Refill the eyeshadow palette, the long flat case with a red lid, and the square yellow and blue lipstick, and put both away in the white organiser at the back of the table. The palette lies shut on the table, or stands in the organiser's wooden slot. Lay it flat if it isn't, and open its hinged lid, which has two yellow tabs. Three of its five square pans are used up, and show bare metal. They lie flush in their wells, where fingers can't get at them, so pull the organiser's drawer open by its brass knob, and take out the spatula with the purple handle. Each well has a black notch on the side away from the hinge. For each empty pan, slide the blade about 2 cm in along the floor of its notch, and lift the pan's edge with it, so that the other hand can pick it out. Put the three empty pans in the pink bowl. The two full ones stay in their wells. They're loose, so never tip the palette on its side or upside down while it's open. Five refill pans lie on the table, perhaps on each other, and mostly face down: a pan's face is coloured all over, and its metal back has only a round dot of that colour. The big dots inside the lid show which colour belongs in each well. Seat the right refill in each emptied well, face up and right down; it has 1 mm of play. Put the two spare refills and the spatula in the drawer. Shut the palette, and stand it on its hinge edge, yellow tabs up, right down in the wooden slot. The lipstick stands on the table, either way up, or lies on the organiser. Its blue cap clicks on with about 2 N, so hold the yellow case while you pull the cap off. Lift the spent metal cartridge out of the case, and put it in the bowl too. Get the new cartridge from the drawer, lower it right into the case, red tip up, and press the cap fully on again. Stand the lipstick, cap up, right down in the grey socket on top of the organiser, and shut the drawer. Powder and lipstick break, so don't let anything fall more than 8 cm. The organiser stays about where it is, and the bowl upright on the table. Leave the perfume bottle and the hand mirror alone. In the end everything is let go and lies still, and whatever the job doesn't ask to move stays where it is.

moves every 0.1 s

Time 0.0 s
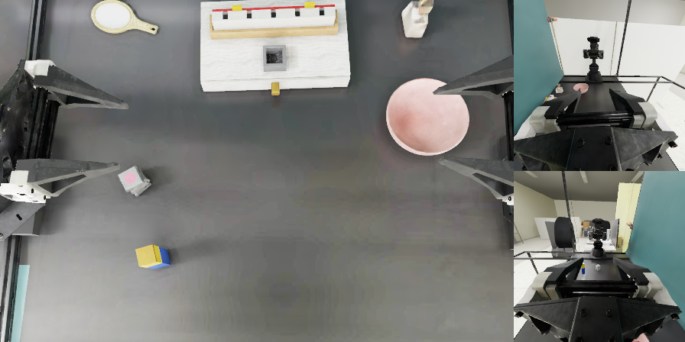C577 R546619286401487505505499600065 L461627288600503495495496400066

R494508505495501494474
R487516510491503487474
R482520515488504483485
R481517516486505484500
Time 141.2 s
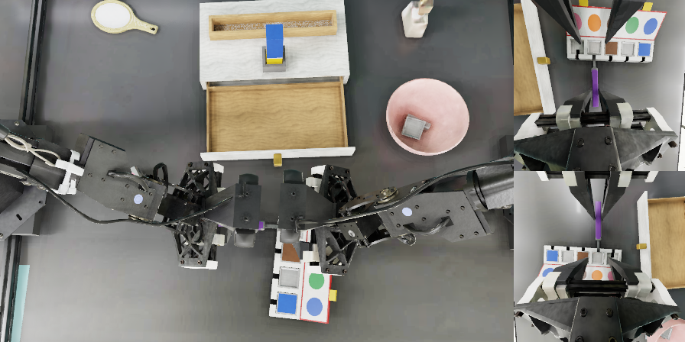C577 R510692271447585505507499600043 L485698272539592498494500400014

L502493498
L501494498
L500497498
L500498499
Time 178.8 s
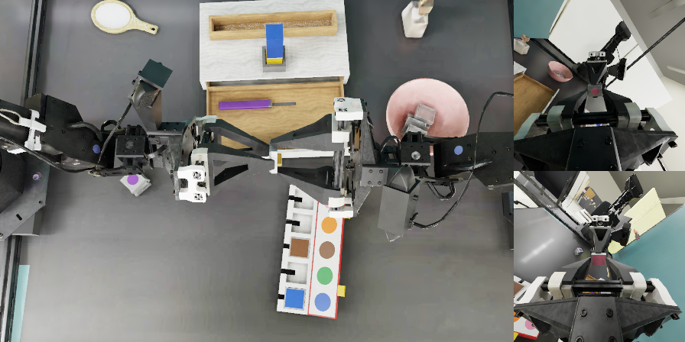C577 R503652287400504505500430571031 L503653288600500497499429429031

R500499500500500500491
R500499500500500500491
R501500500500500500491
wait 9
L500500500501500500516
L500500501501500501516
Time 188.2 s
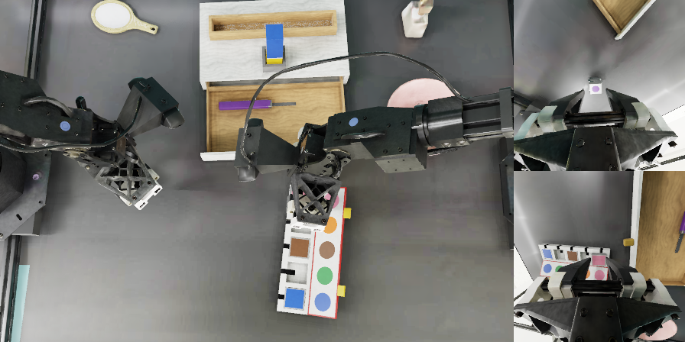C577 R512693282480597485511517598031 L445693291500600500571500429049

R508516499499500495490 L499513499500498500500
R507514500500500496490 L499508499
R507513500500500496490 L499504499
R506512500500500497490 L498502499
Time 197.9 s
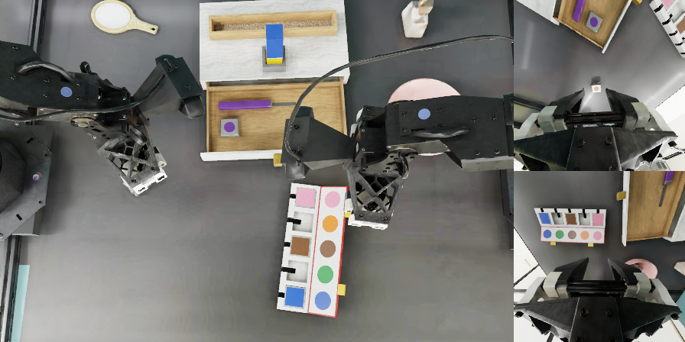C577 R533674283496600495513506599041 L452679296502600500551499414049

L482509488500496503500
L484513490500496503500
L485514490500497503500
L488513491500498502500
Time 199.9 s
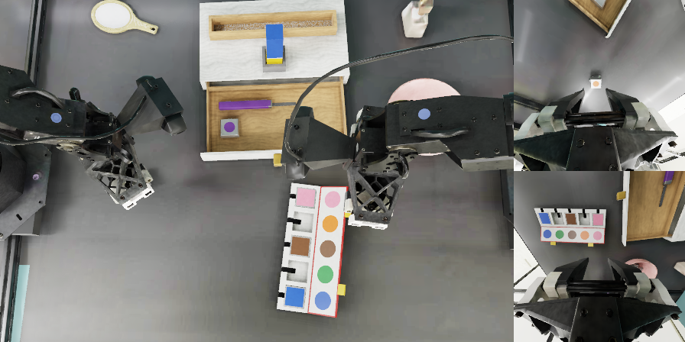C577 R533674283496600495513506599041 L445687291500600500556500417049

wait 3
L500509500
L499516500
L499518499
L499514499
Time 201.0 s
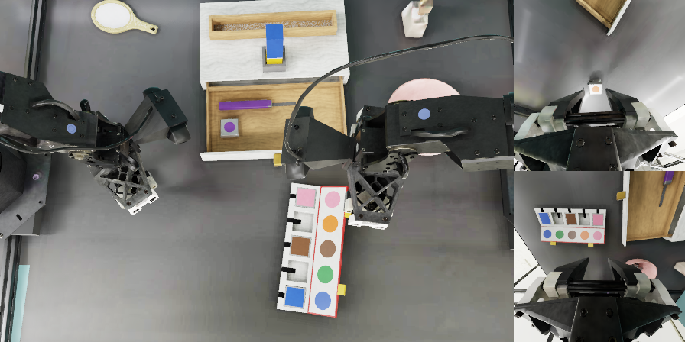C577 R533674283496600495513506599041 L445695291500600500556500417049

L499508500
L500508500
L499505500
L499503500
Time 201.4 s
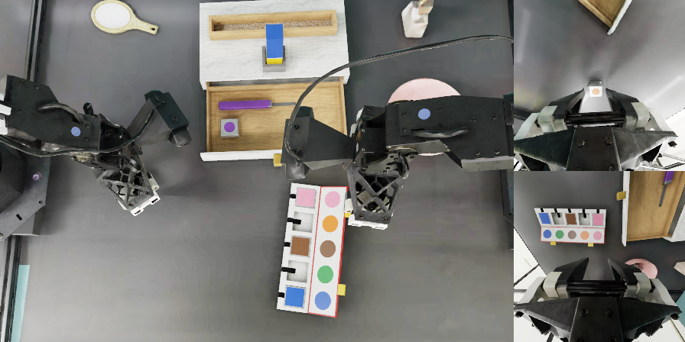C577 R533674283496600495513506599041 L445698291500600500556500417049

L499501500
hold
hold
L500500500501501500474
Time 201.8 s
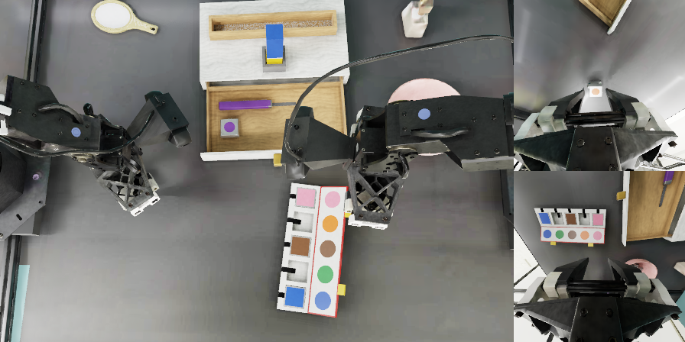C577 R533674283496600495513506599041 L445698291500600500555500417044

L500500500501500500474
L500500500500500500485
L500500501500500500492
L500500501500499500492
L501499500500500500492
R497498500501497507508 L501492500500500493490
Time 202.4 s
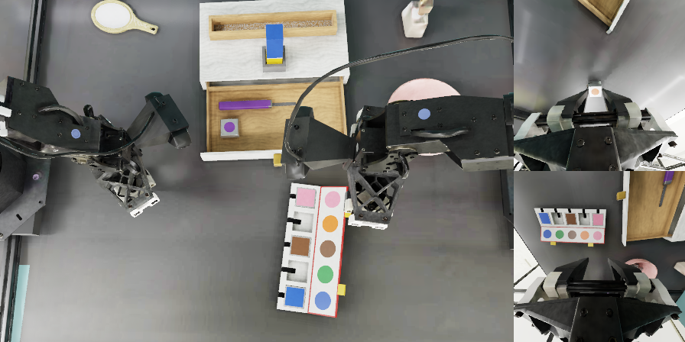C577 R533674283495600495513506599043 L445698291501600500555500416032

R495495500501494515508 L501485500500499485490
R494494501502493519505 L503480500500498479490
R494494501503493520500 L504478500500498477490
R493494501503492520500 L506479501500498477490
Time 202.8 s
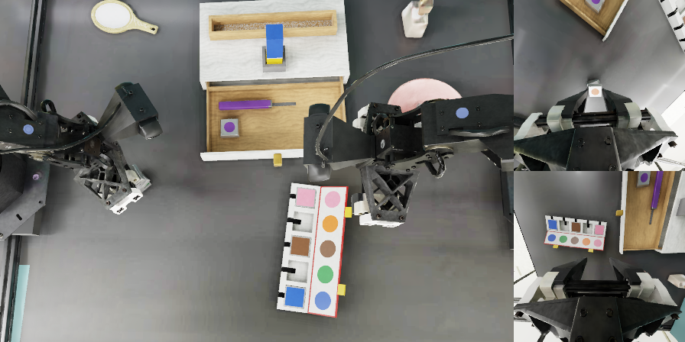C577 R531672283473596497503504600049 L445692291524597500555487417032

R494494500504492519500 L507480501499499478490
R494495500504493519500 L512480500499499478490
R494495500505493519500 L515480501499498478490
R493494499505492519500 L523480501499498477490
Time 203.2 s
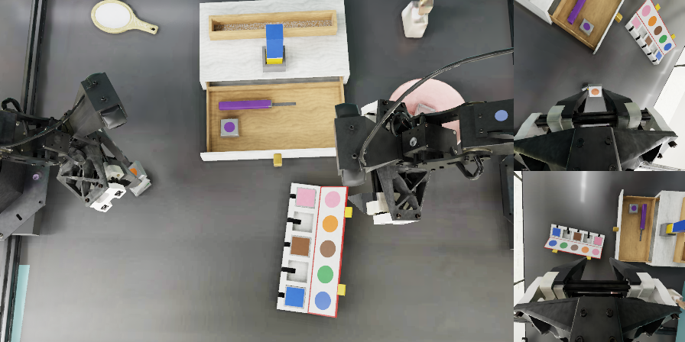C577 R528669284451587499493498600049 L449685290548588499550472418032

R493494499506492519500 L529480501499498477490
R494494499506492519500 L535478501498497478490
R494495499507493518500 L538477501498497478490
R493495499507493518500 L539478501498498478490
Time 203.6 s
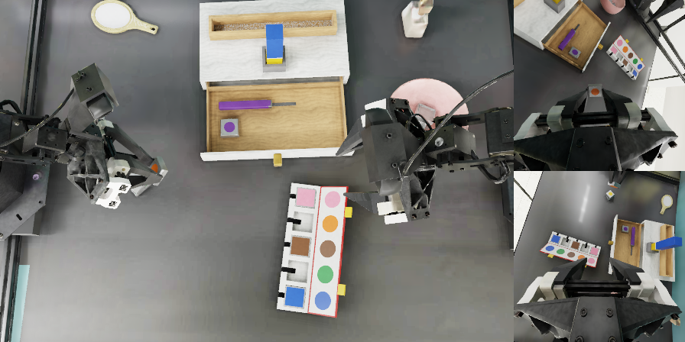C577 R526665285432573500485486598049 L460678290570572499543457420032

R494495499508493517500 L540477500498498479490
R496498499505496511500 L529483500498499485490
R496498499505496511500 L530481500498499485490
R495497499506495513500 L536476500498499482490
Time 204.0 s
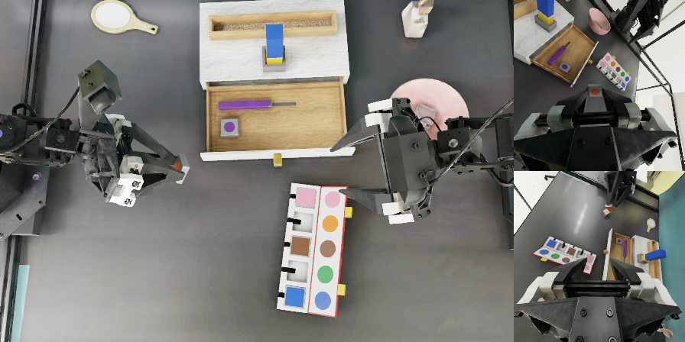C577 R524663286420561502483475595049 L470673290581558498535448422032

R496498499505496510500 L532478501499499484490
R496497498506496511500 L534477501498499483490
R495497498507495512500 L538475500498499482490
R496499498506496510500 L532477500498499484490
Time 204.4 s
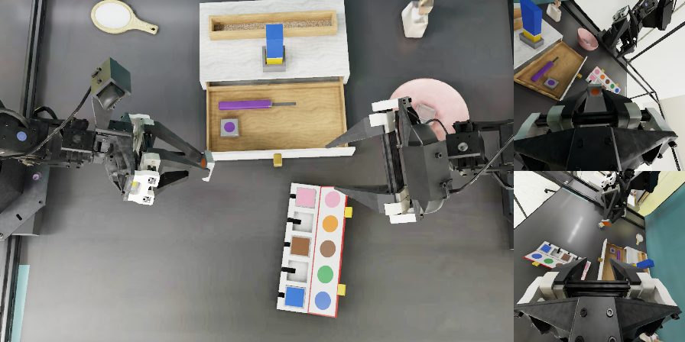C577 R522659286412547502483464592049 L480668289590542497526440424032

R496499499507496510500 L533475500498499483490
R495500500508497512500 L537474499497500481490
R495502500506498509500 L531477500498500484490
R495502500506498510500 L532476499498500483490
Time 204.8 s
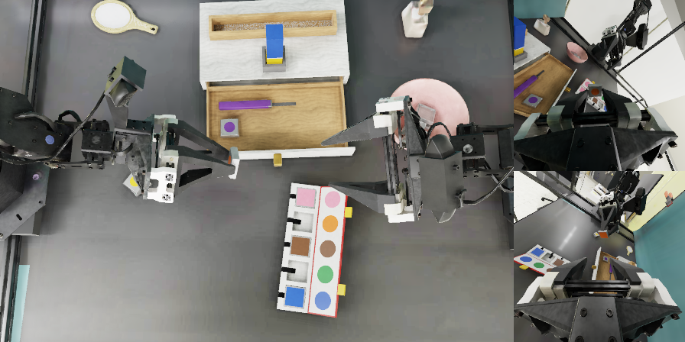C577 R520657286406534503486453587049 L490662289596526496515434427031

R494501500508498511500 L534474500498500482490
R496501500507498509500 L529476499498500484490
R495501500507499509500 L525478500498500485490
R494501501507499509500 L524480500499499485490
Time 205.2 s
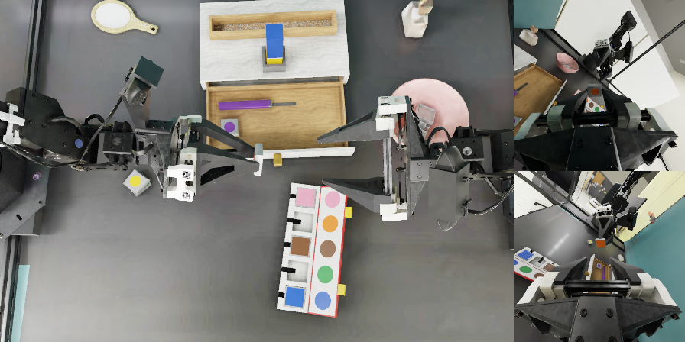C577 R518654286402520503491442581049 L499657288599511496505430429032

R495503500506499508500 L521481500499499487490
R493502501507499509500 L513485499500499491490
R491501501509499510500 L506488497501500495490
R492502501507500509500 L504490497502500496490
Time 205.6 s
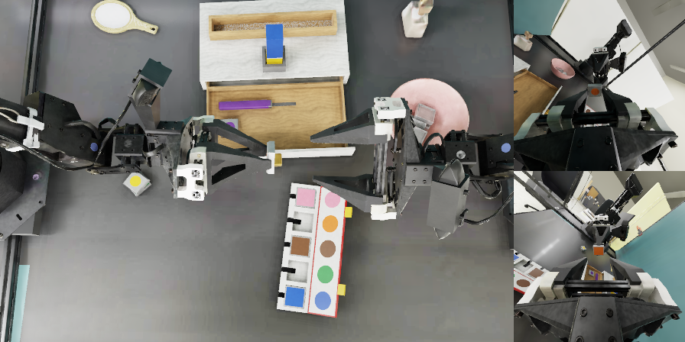C577 R516652286400506503498433574049 L502655288600504497500429429031

R492503502504500506500 L503491498502499497490
R492503502502501503500 L503490499501500497490
R490502502501501502500 L503491499
R489502502501501502500 L503491500501500497490
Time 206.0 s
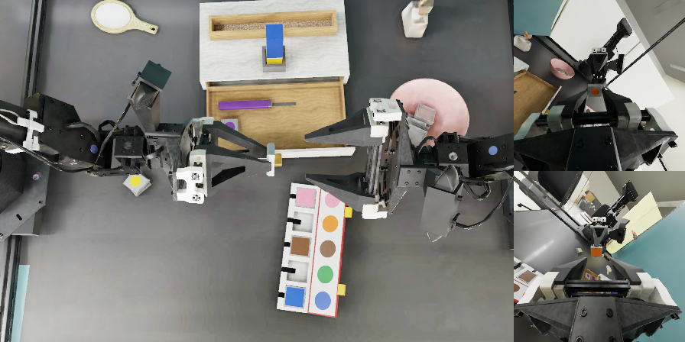C577 R514652286400502503501429571049 L502655288600503497500430429031

R489502501501500502500 L503491500500500497490
R492502501 L503491500
R495503501 L502493501
R496503502 L501495500
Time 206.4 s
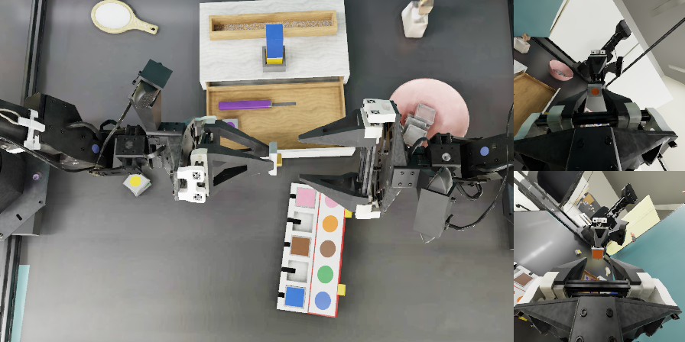C577 R512651286400500503502429570049 L503654288600502497499430429032

R497502502 L501496500
R497503502 L500497499
R497504502 L500498500
R498502502
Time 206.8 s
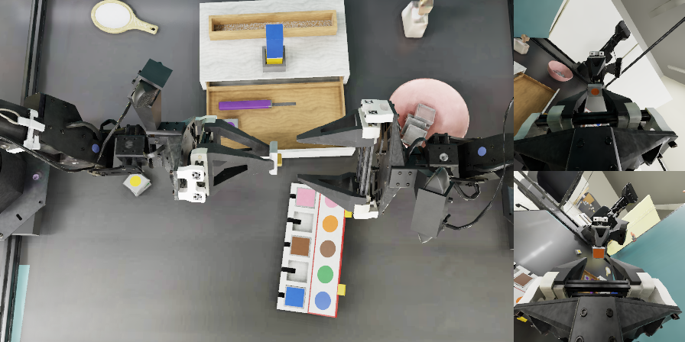C577 R511652286400500503502429570049 L503653288600501497499430429032

R499501501
hold
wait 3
R493500500
R488500500
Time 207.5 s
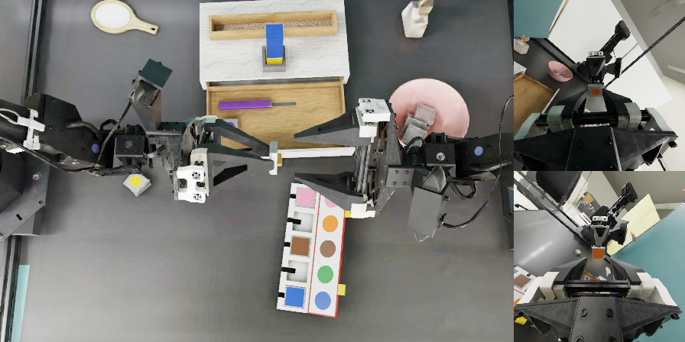C577 R510652287400500503502429570049 L503653288600501497498430429032

R486501501
R489501500
R491501500
R492500500
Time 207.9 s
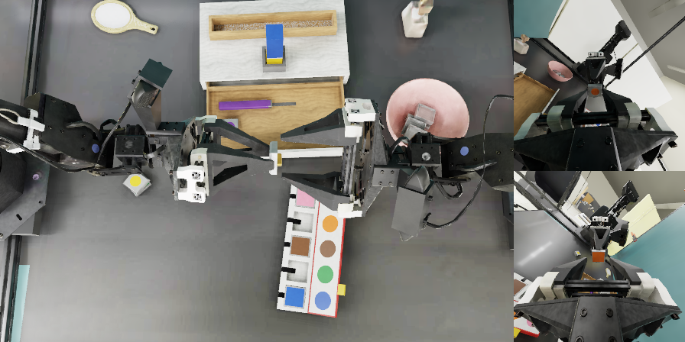C577 R506652287400500503502429571049 L503653288600501497498430429032

R492500500
R491500501
R492500500
R495500500
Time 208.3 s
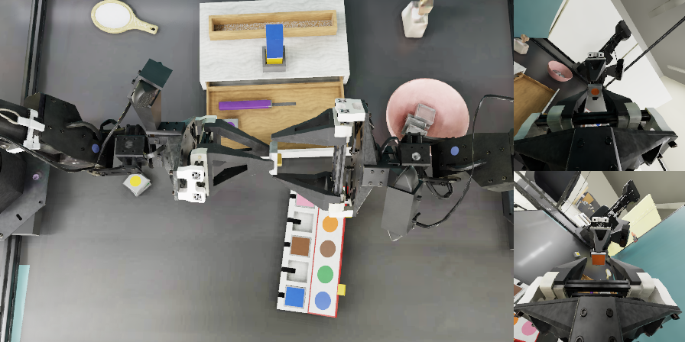C577 R503652287400500503502429571049 L503653288600501497498430429032

R498500500
hold
hold
R499499500500500500473
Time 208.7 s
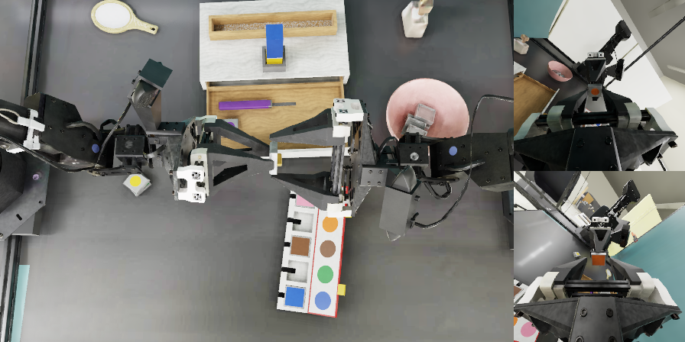C577 R503652287400500503502429571043 L503653288600501497498430429032

R500500500500500500473
R500500500500500500484
R500500501500500500491
R500499500500500500491
R500500501500500500491
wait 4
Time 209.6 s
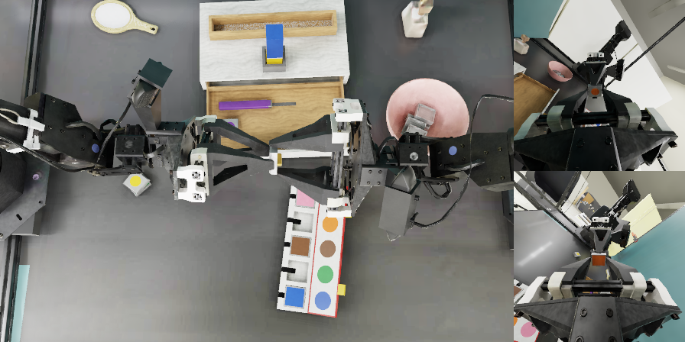C577 R503652287400500503502429571031 L503653288600501497498430429032

L500500499501500500516
L500500499500500500516
L500499500500500500511
hold
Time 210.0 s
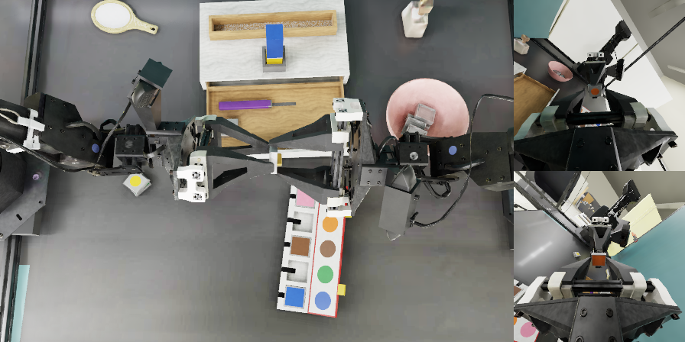C577 R503652287400500503502429571031 L503653288600501497499430429045

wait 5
R506501498495500495490 L488500501501500506500
R512502497490500489490 L476503501502500513500
R515503495486500486490 L466511502503500519505
R516507494485501484490 L461519502504501523505
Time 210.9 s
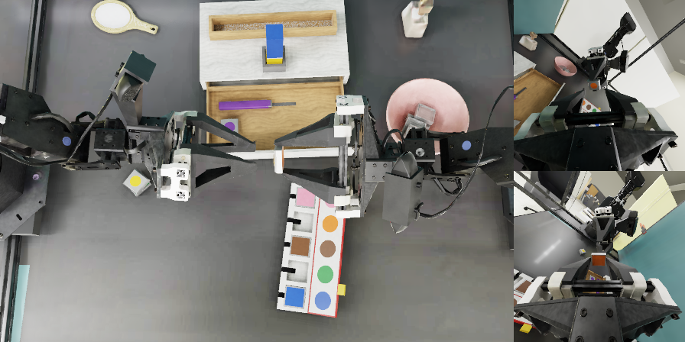C577 R505653287401512504495439579031 L495652288599515497508432427048

R515512493486501482490 L460525503504501525500
R513515491486501481490 L461527504504501525500
R510515489486501482490 L461530506504500525500
R506512488487501483490 L461531506504500526500
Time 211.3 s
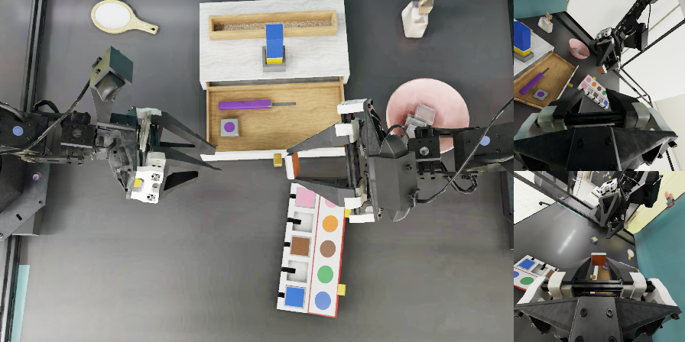C577 R509659286406535503487457589031 L483659288591541496524440424049

R504512487488501483490 L462530506504500526500
R503511486488502483490 L463529506504501526500
R502512486489503482490 L464528506504501526500
R501512486489503482490 L466526506502501526500
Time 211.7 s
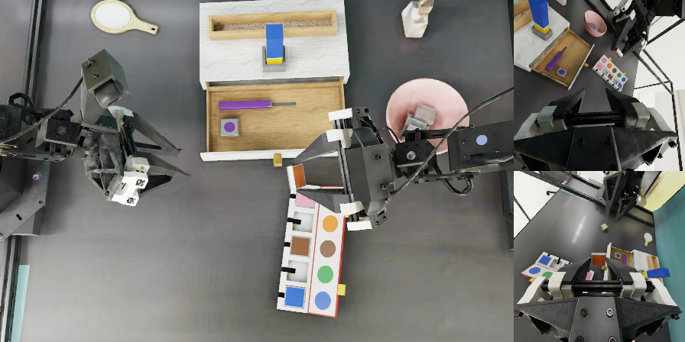C577 R510665283416555500484475596031 L470667289575566498538454420049

R501514486489503481490 L470522505501500525500
R502516487489504481490 L471521505501500525500
R502516487489504480490 L474519504501500524500
R502516486489504480490 L475518504502500524500
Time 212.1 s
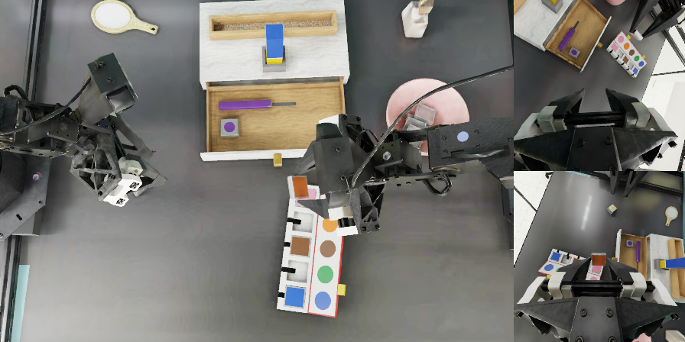C577 R511670281431573497488493599031 L460673290553585498548468418049

R502516486490504480490 L475518505502500525500
R502515486491504480490 L476518504501500526500
R503515486492505480490 L477518503501500526500
R503516486493505480490 L478518503501501525500
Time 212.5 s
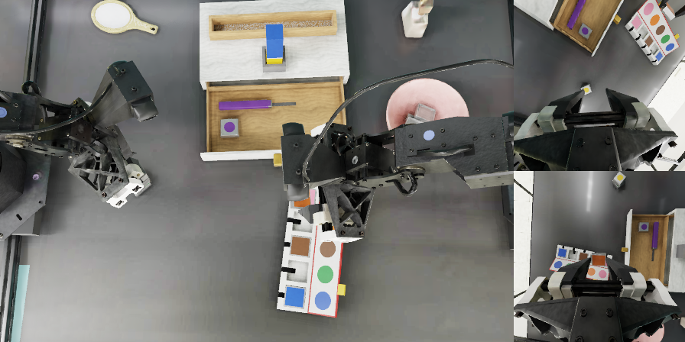C577 R512676278451587492497507600031 L451678290527596500554484417049

R502516486494505480490 L478522504501501525500
R503517487494505480490 L479525504500501525500
R503520488495504481490 L485526504500500519500
R502521489496503484490 L491524503500498511500
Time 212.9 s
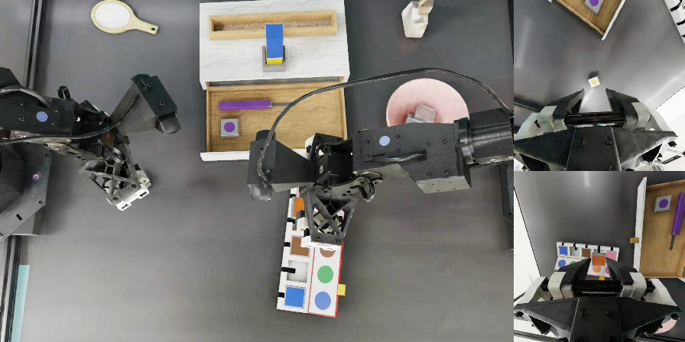C577 R513684275472595489508514599031 L446685291504600500554498416049

R502519489497502487490 L495521502500498506500
R501511491498501492490 L497516502500499504500
R501508492499499496490 L494512502500499504500
R500506493 L493509502500499504500
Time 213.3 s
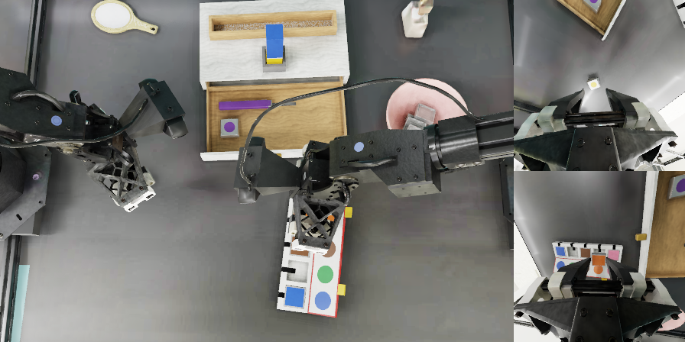C577 R513689274481597487513515598031 L447688291503600500554498416049

R500506494499498499490 L493508502500499504500
R501507493 L492508503500499504500
R500506494 L493508503500499504500
R500506495 L495506502500499503500
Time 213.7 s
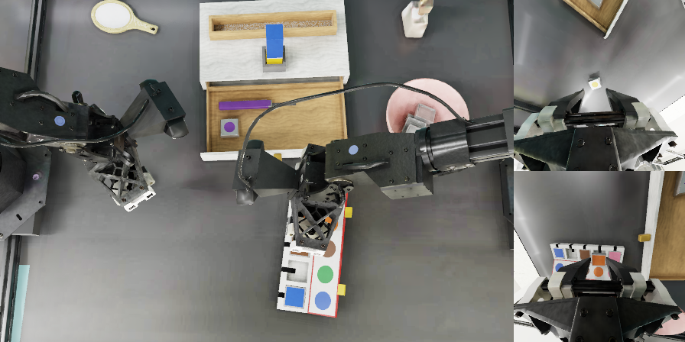C577 R513692274482597487514516598031 L446689291501600500554499416049

R501506495 L497503501
R503504495 L497502501
R504503496 L498501501
R505502495500497499490
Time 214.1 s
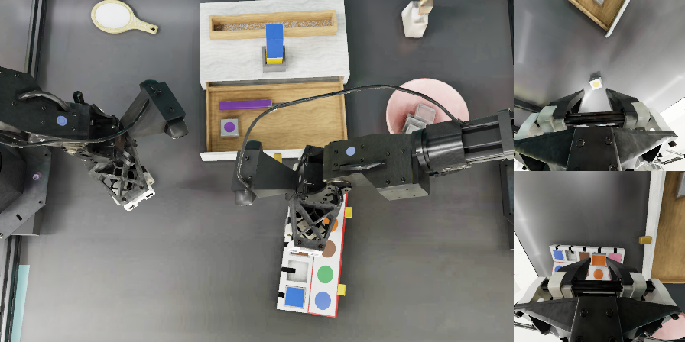C577 R512693274481597486514516598031 L445690292500600500555500416049

R505502495500497498490
R505501495500497499490
R504500495
R504500496
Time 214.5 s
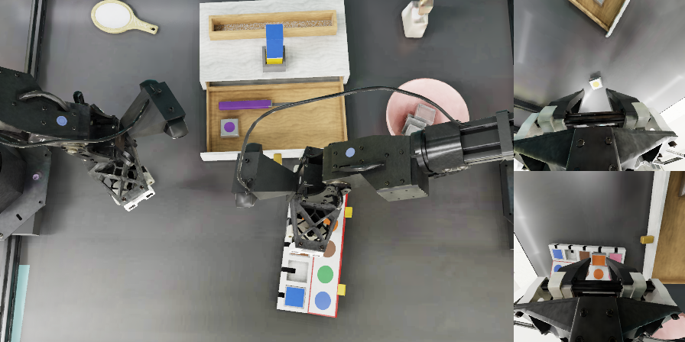C577 R513694273482597486513516598031 L445690292500600500555500416049

R503499497
R502498498
R500497499
R500498500
R499497500
R499497500
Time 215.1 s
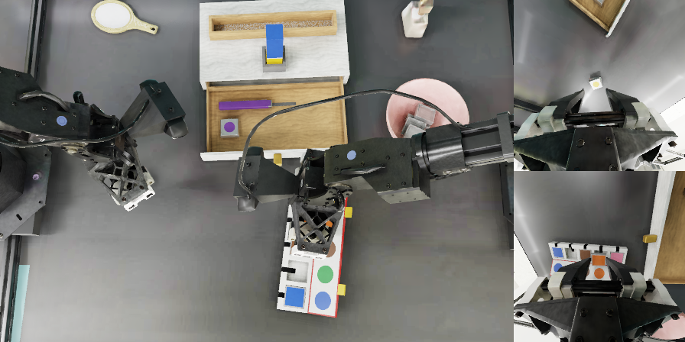C577 R513694272483597486512516598031 L445690292500600500555500416049

hold
hold
hold
hold
R500503500500500499490 L499504499499494500500
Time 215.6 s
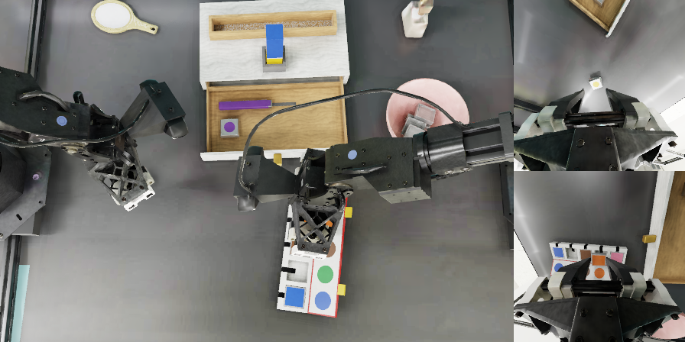C577 R513693272482597486512516598031 L445690292500600500555500417049

R500505500 L499508499500488500500
R501509500 L499511498500484500500
R501511500500500498490 L498512498500483500500
R501513501 L497514497500483500500
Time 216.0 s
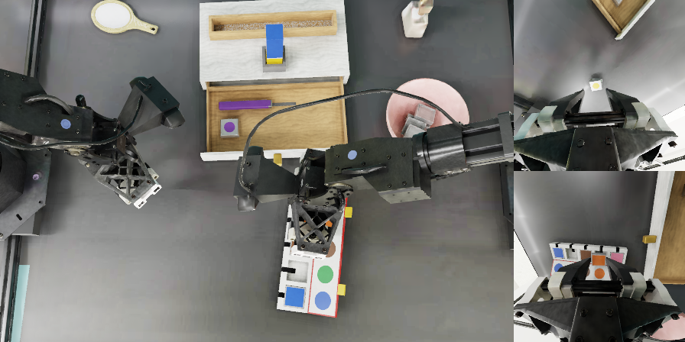C577 R513694272482597486512516598031 L445693292500600500571500429049

R502516501500500496490 L497516497501484500500
R502513501 L498517497500490500500
R501510501 L499517497500496501500
R500508501 L499515498
